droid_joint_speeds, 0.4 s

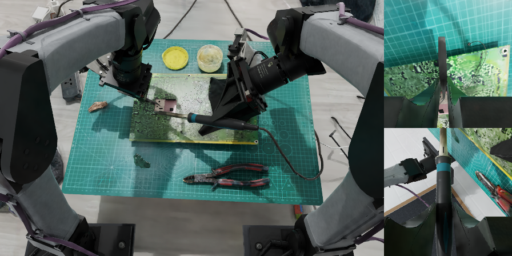R joints 7 106 73 -68 -57 -4, 241 -56 137, -21 82 -53, -3 -55 -84, 21. L joints -18 111 80 -61 -14 -93, 333 126 46, 4 23 -97, 97 -26 -2, 8. Camera 23 -8 631, 36 1 -93, 1 -100 -1

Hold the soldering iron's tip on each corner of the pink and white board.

[0.01, 0.00, 0.00, 0.07, 0.00, 0.27, 1.00, 0.00, 0.00, 0.00, 0.00, 0.00, 0.00, 1.00]
